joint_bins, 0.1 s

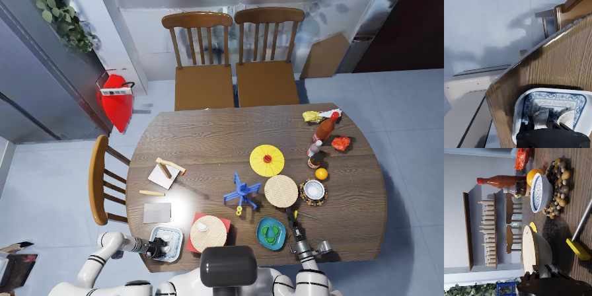R joints -17 109 -121 -31 11 -74 104, 285 -311 66, 97 20 -11, -11 -3 -99, 18. L joints 0 -72 120 92 94 64 93, 161 277 26, -6 -40 -91, 99 -14 0, 30. Camera 71 -10 1302, 42 -1 -91, -5 -100 -2

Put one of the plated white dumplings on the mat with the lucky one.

128 128 128 128 128 128 128 70 128 128 128 128 128 128 128 71
